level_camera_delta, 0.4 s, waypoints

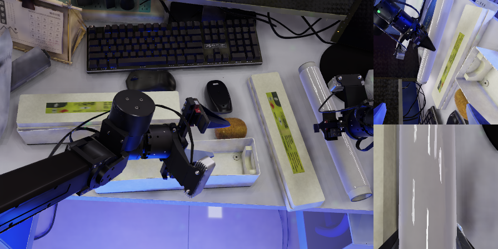R 386 781 456, -17 88 44, 98 10 19, 43. L 105 672 354, 92 33 24, -24 91 -35, 76. Camera 848, 7 87 49, 100 -8 0

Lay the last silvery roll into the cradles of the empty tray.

R374444461499448506457 L500500500500500500499
